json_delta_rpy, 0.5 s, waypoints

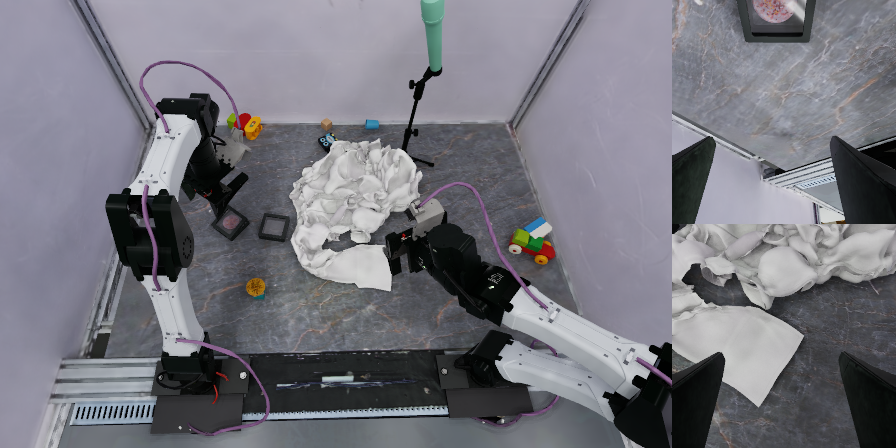R 243 -130 165, 81 37 -45, 43 -90 1, 86. L 356 314 152, -1 1 -100, -61 -79 0, 85. Camera -144 43 902, 51 -3 -86, -3 -100 2

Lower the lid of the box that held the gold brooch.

{"right": {"position": {"x": 0.1, "y": 0.1, "z": 0.0}}, "left": {"position": {"x": 1.1, "y": 0.9, "z": -4.2}, "rotation": {"roll": 0.4, "pitch": 0.5, "yaw": 0.0}}}
